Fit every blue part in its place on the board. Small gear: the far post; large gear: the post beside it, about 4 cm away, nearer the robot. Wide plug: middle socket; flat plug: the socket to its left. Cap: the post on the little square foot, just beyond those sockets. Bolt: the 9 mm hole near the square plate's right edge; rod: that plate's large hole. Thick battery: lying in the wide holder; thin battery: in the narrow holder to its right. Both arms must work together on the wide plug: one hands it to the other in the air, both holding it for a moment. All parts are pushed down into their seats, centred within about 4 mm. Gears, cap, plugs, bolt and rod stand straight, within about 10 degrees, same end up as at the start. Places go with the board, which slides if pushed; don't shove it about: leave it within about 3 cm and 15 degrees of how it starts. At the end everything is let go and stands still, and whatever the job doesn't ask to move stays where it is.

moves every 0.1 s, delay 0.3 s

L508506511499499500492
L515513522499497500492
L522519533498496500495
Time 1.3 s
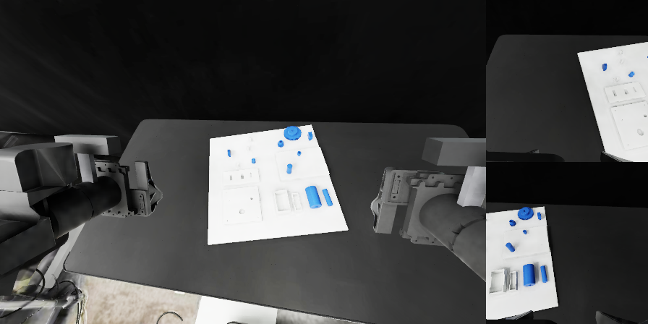C556 R560594287510566574599501486074 L437596301506569573599503489073

L518518527498497500505
R494509505495498500494 L517517528499496500491
R487517509490497500494 L517514530500495500491
R482526513485495500500 L522516537500494500500
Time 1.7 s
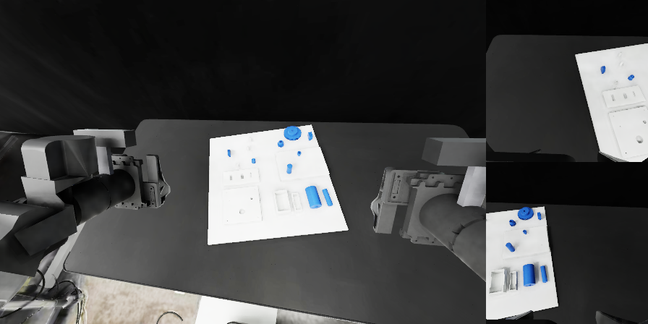C556 R560594287510566574599501486074 L443601308505570571599503490066

R485527508486497500500 L518515529500495500500
R487531503484498500493 L517518527499495500491
R487530502483498500493 L518518527499495500491
R483531507481497500500 L523519535499494500500
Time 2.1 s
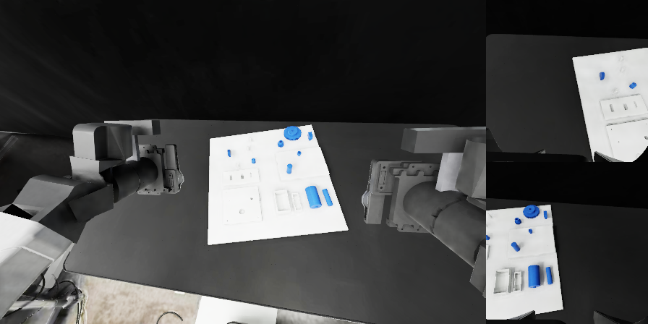C556 R555598293506571570600500491069 L448605317503571570600503493057

R487526504485498500500 L519517527499496500500
R487529501484498500494 L518520525498496500491
R486530500482498500494 L518520526498495500491
R483531505481497500500 L522522533498494500500
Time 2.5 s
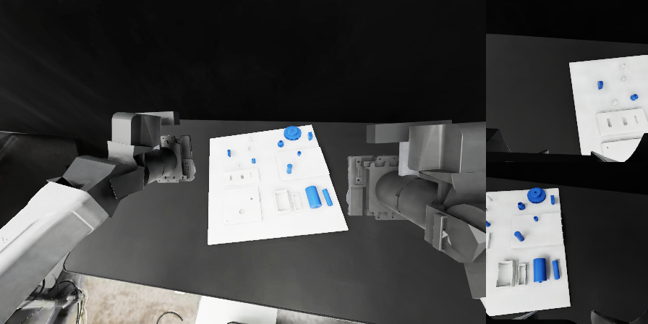C556 R550605296503579561600500495063 L454609325500572570600503497049

R486528502484498500500 L519521524497496501500
R486530498483498499494 L519524522496496501490
R485530499482497499494 L519524523496496501491
R482531505481496499500 L522526530496495501500
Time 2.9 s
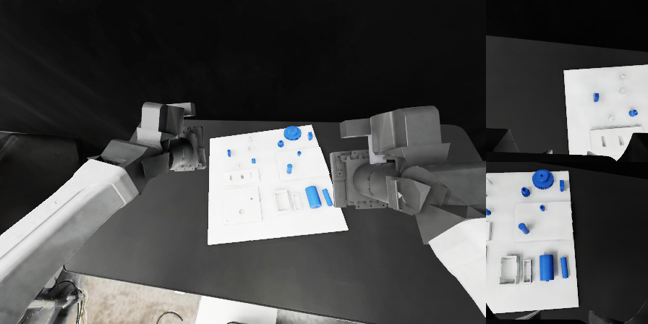C556 R545611300501586550600499499057 L460614334498572570600502501041

R486528501484497500500 L516526518495496502500
R489531498483498500495 L515532514494496502491
R490530497484498500495 L513533512493496502491
R489528502486498500500 L515531517494496502500
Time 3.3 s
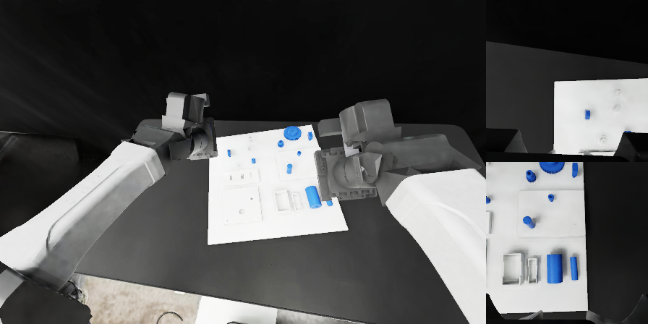C556 R541618304500592540600499503051 L466617345496571571600501504033

R489528500487498500500 L513530514494497502500
R491527498489499500500 L509532507494498503500
R494524499492499500500 L506531502494499503500
R496521500494500500500 L504529501495499502500
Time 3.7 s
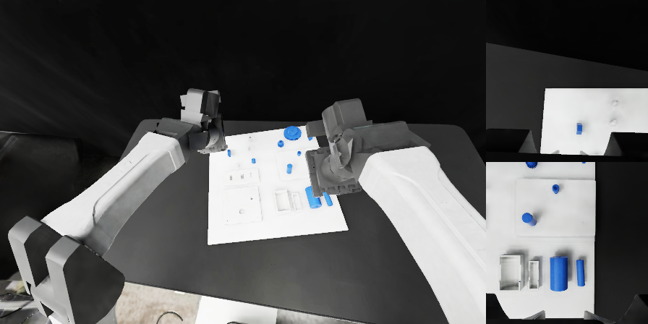C556 R539624306500595531600498505046 L470621352494571570600501507024

R496519500496500501500 L504527501496499502500
R496518502497500501500 L505525502497499502500
R496518504 L506523504
R496520503497500501500 L507521505
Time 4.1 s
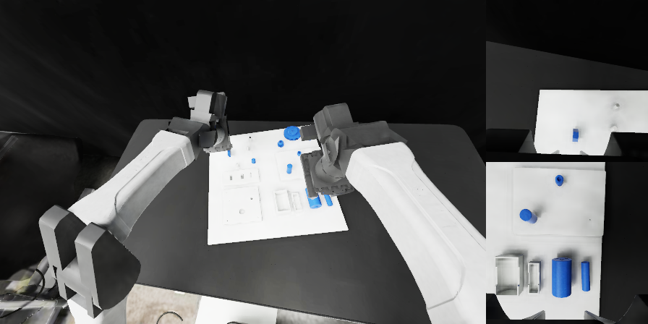C556 R538628307500596527600498506046 L471626353493573568600502508024

R496522503496500501500 L507521506
R496520502496500501500 L506519504499500500500
R496517500497500501500 L505518502
R496514499 L504516500
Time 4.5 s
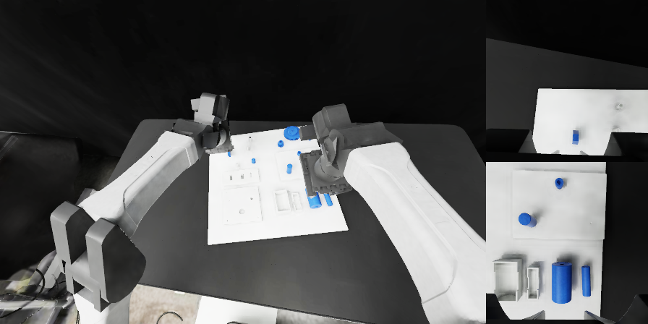C556 R538629308500596528600498506046 L472629355492573568600502509024

R496512499 L504517499
R497512497496500501500 L503519497497500501500
R497512496496500501500 L503519497497500502500
R497512495496500501500 L503519497497500502500
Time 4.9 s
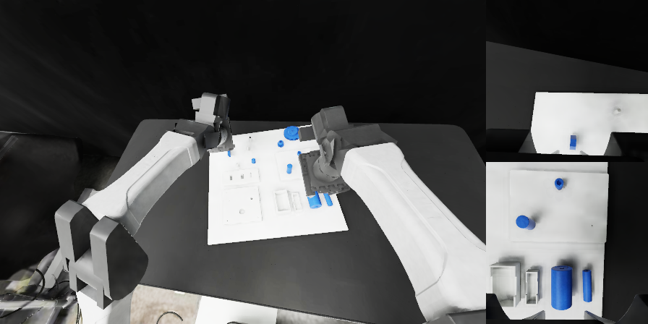C556 R538631309500596528600498506046 L472628356493572569600501509024

R497512495496500501500 L503519496496500502500
R497512495496500501500 L503519496496500502500
R497512495496500501500 L503519496496500502500
R497512495496500501500 L503519496496500502500
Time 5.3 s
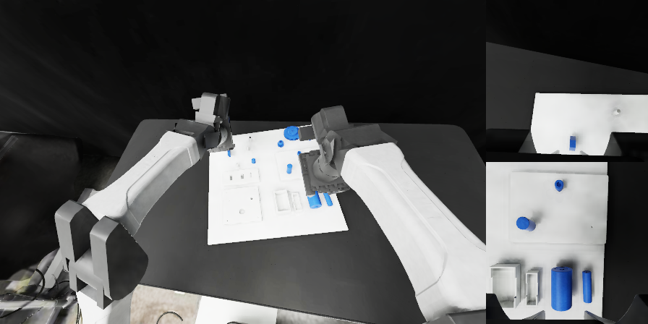C556 R538631309500596528600498506046 L472628356493572570600501509024

R497512496496500500500 L503519496496500502500
R497511496496500500500 L503517496496500501500
R498509496497500500500 L502512497
R499506496 L500504498
R499504497 L499499499
R499503497 L499498499
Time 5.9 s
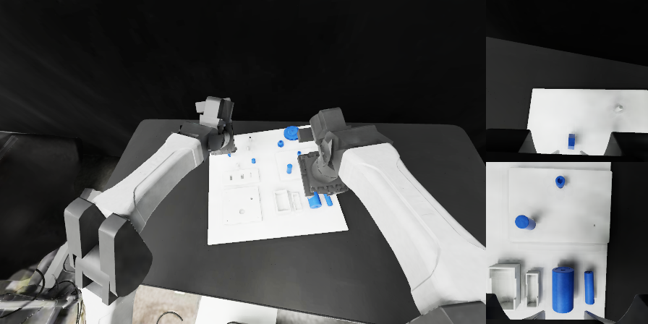C556 R537633309500596526600499506046 L474633356492574567600503509024

R499502498 L499499499
R499502498 L499499499
R499502498 L499499499
R499502498 L499499499
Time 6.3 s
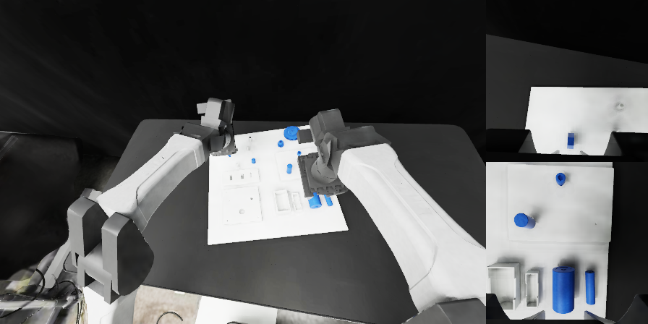C556 R537633309500597526600499505046 L473633355492574567600503509024

R499502498 L499499499
R499502498 L498499499
R499502498 L499499499
R500502498 L499498499
R500501498 L499498499
L499498499
hold
L499498500
hold
R500507504 L499504503501502500500
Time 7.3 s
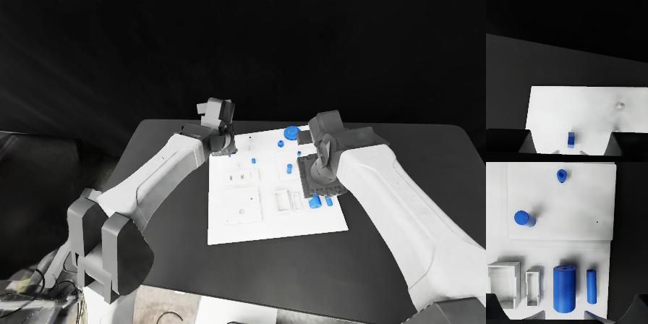C556 R537634308500597525600499506046 L473633355492574567600503509024

R500513507 L499509505501504500500
R499518509500499501500 L499513507501505500500
R499516507 L499514506500505500500
R500513507 L499518504499504501500
R501509507 L499519503498503501500
R501508509 L498517503
R501510508 L498515504
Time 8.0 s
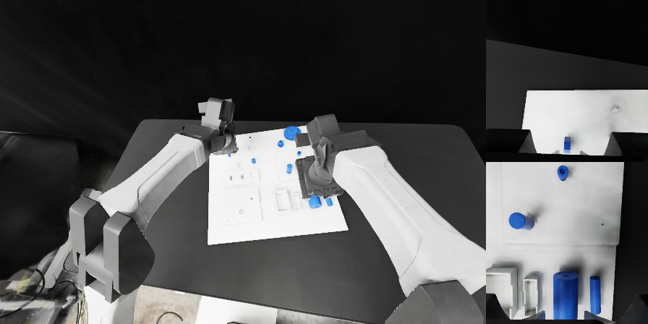C556 R536639309499597524600500506046 L475634357495573568600502506023

R501509507 L499510505
R501508507 L499507506
R501508507 L499507507
R502506507 L499506507
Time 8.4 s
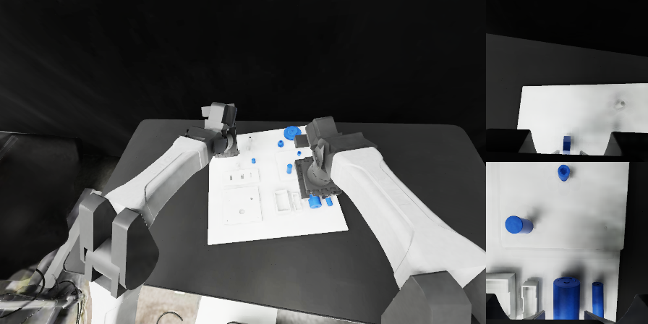C556 R536641311499597524600500506046 L475639357494574567600503505024

R502504506 L499504506
R502502505 L499502506
R502500505 L499499506503501499500
R502500505 L499499506503501499500
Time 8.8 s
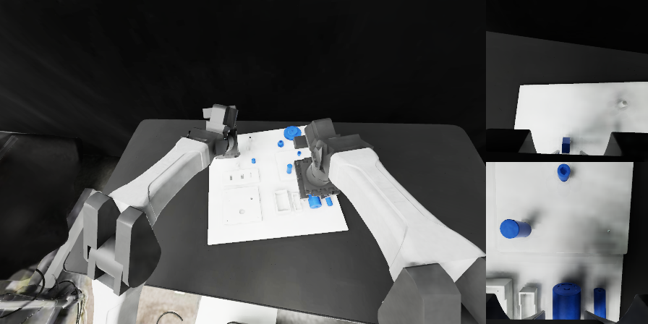C556 R536643312499597524600500506046 L475641357494575566600504505024

R502500505 L498499506
R502500504 L497500504
R502500504 L497501503
R502500504 L497501503
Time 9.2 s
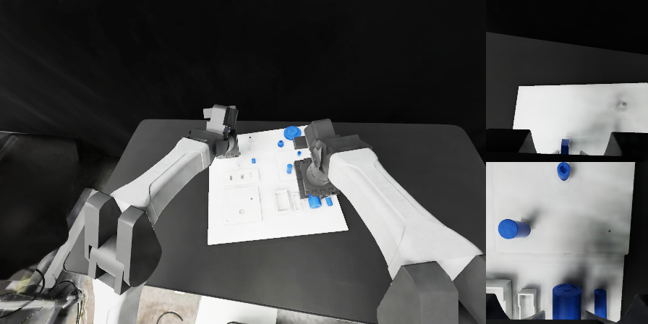C556 R536643312499597524600500506046 L475640358495574567600503505024

R502500504 L497501503
R502500504 L497501502
R502500504 L497501502
R502500504 L497501502
R502500504 L497501502
R502499504 L497501502
R501499503 L497501502
R501498503 L497501502
R501498503 L497501502
R501498503 L497501502
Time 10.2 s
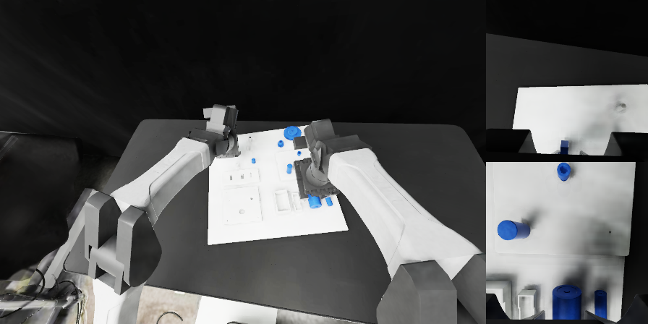C556 R536644312499597524600500506046 L475640358495574568600503505024

R501498503 L497502502
R501498503 L497502500
R501498503 L497502499
R500498503 L498502499
R500498503 L499501499
R500498502
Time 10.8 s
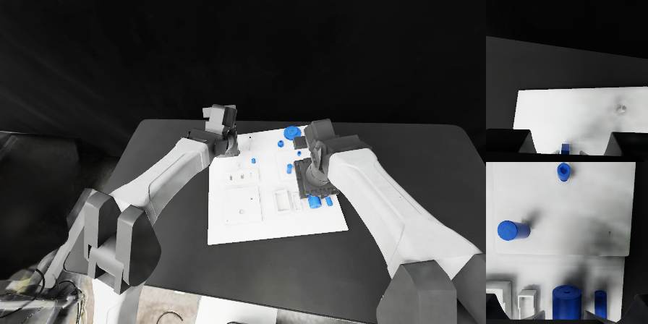C556 R536644312499597524600500506046 L475640359495573568600503504024

R500498502 L499501499
R500498502500500500460 L499501499
R500498502500500500460 L499501499
R500498502500500500467 L499501499
R500498501500500499471
R500498501500500499471 L499501499
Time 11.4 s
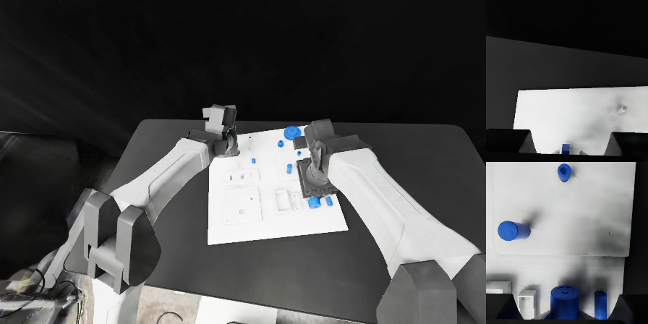C556 R536644312498597524600500506029 L475640359495573568600503504024

R501498500500500499471
R501481499
R501464499
R490456495499501499490
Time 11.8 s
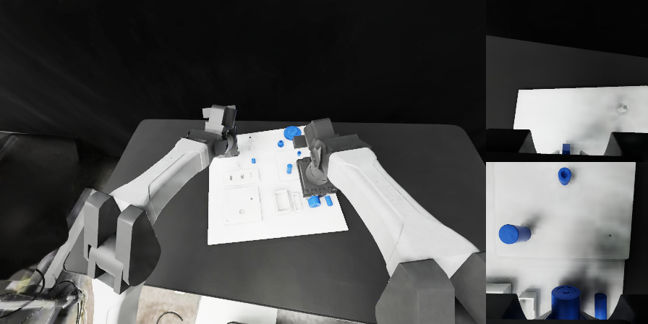C556 R536644313498597525600500506029 L475641359495573568600503504024

R479457488497501499490
R468472477494501499490
R460482469491502499490
R461489469491503498490
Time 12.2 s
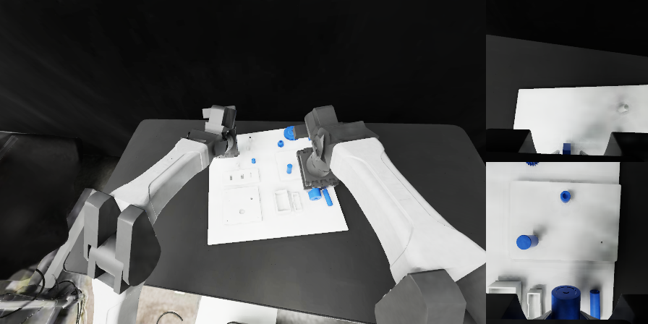C556 R534632316498596528600501507029 L475641359495573568600503504024

R478491477493504498490
R484497487496505498490
R487504492496505497490
R488506495497505497490
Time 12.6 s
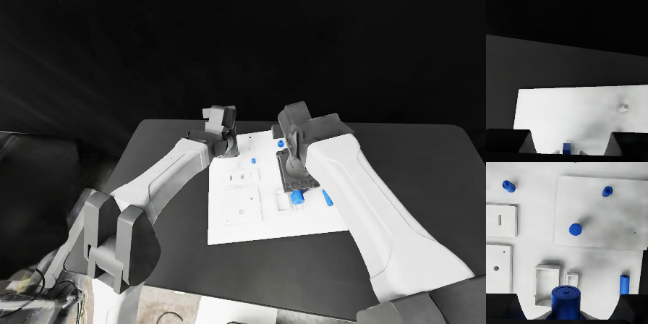C556 R518628308496597522599502510029 L475641359495573568600503504024

R491509499498504497490
R493509500499503498490
R499508503500503498490
R501507506501503498490
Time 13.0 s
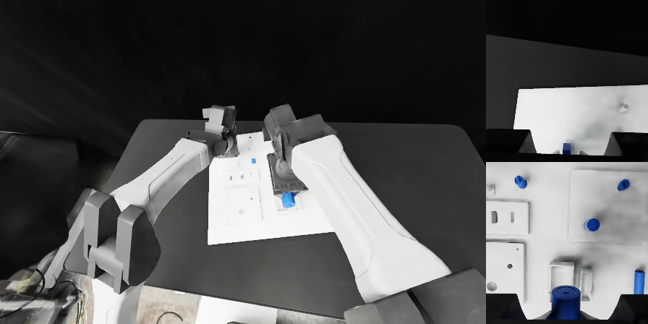C556 R514630308497598520600502507029 L475641359495573568600503504024

R501506507502503498490
R501506508502503498490
R501506509503503499490
R501506509503502499490
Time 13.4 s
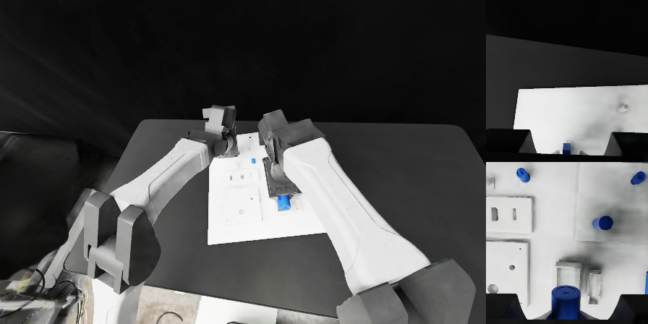C556 R513633308497598518600502507029 L475641359495573568600503504024

R501503508503502499490
R501502505502502498490
R502502502501502498490
R503501502501502498490
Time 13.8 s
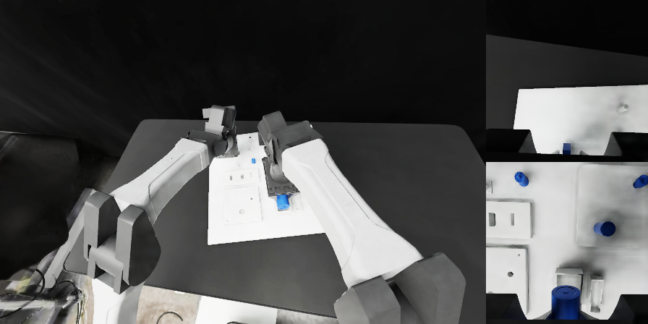C556 R513634309497598520600502507029 L475641359495573568600503504024

R503500502501502498490
R503500502501502498490
R503500502501502498490
R503500502501502498490
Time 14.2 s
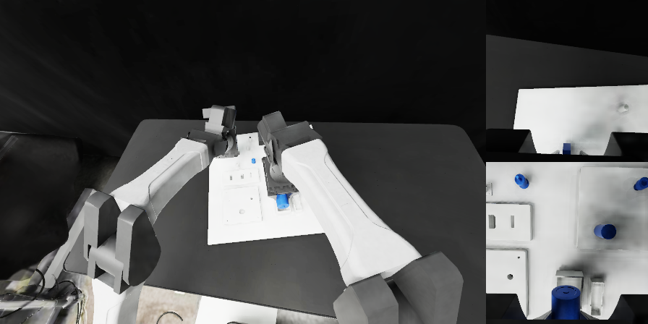C556 R513635310497598520600502507029 L475641359495573568600503504024

R503500502501502498490
R503500502
R502500502
hold
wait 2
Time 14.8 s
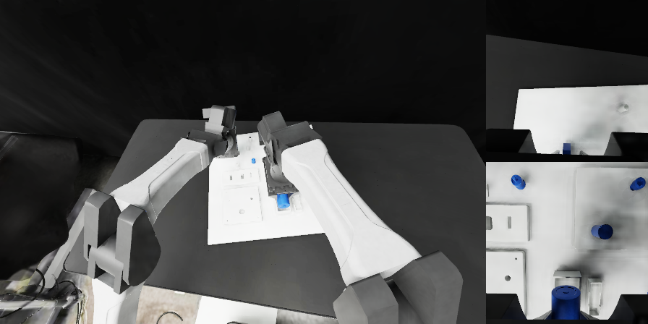C556 R513635310499598520600500505029 L475641359495573568600503504024

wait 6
R500503499
R500506499499500500490
R500506499
R501509497497500499490
R501511496496500499490
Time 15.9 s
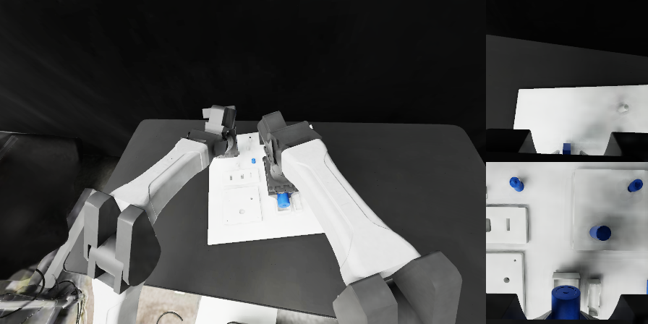C556 R513635311499598521600500505029 L475641359495573568600503504024

R501510496496500499490
R501508496497500499490
R501507496
R501507496497500499490
